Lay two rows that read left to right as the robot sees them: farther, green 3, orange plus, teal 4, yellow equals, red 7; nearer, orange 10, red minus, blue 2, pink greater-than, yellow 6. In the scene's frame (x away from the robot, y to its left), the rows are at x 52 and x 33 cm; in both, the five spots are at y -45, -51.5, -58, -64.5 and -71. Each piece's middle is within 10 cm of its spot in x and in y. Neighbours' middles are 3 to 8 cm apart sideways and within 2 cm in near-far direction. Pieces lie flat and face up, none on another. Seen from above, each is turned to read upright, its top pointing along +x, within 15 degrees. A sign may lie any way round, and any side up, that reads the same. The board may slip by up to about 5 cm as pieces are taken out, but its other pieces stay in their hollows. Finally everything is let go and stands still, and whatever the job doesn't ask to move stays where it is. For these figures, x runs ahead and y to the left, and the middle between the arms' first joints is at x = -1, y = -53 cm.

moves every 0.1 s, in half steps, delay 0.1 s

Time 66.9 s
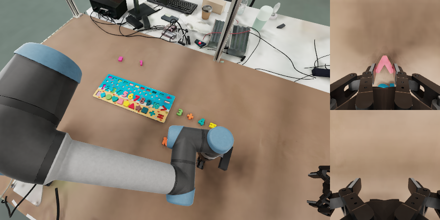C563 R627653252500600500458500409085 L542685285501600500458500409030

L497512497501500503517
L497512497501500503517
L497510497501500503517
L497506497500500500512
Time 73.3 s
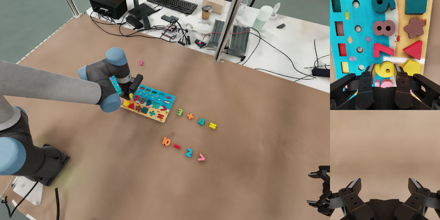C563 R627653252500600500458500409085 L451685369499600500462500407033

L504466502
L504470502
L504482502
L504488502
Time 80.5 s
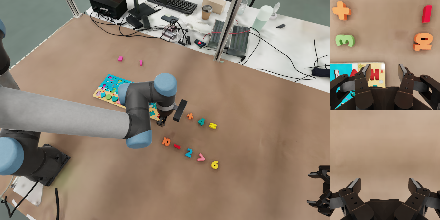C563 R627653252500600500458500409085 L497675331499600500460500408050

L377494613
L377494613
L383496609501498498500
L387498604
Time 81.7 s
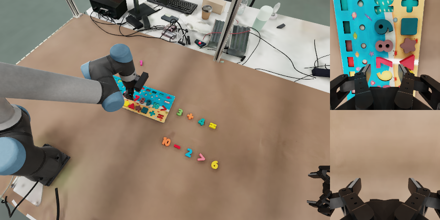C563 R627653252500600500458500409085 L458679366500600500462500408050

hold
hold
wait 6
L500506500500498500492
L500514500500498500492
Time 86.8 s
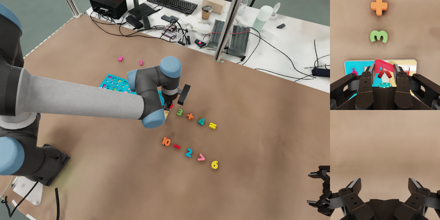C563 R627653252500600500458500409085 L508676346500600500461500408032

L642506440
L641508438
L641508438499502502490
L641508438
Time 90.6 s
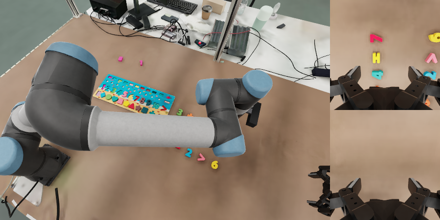C563 R627653252500600500458500409085 L560657317499600500458500409085

L402396496
L402398496
L403400494
L405400495
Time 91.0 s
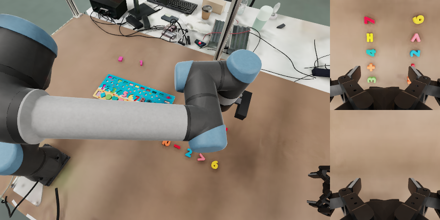C563 R627653252500600500458500409085 L543639317499600500458500409085

L419416496
L432430497
L460460498
L475474498
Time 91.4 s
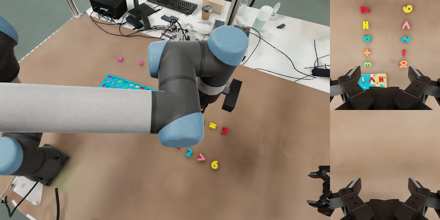C563 R627653252500600500458500409085 L529625316500600500458500409085

L492492499
L494496500
hold
hold
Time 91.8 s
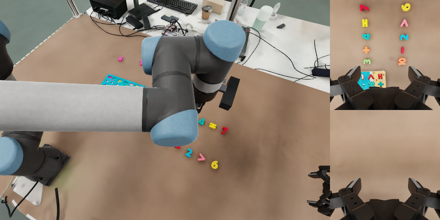C563 R627653252500600500458500409085 L527623316500600500458500409085

hold
hold
hold
hold
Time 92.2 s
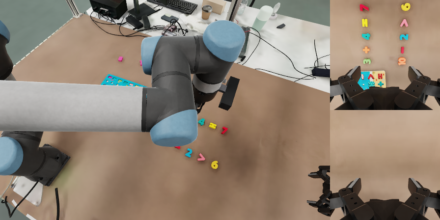C563 R627653252500600500458500409085 L527623316500600500458500409085

hold
hold
hold
hold
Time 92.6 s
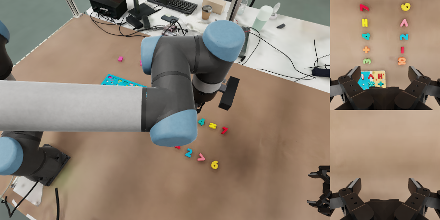C563 R627653252500600500458500409085 L527623316500600500458500409085

hold
hold
hold
hold
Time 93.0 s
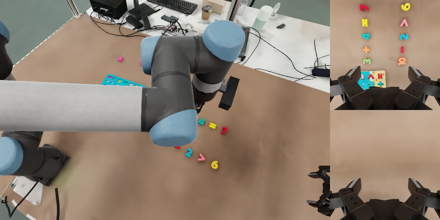C563 R627653252500600500458500409085 L527623316500600500458500409085

done
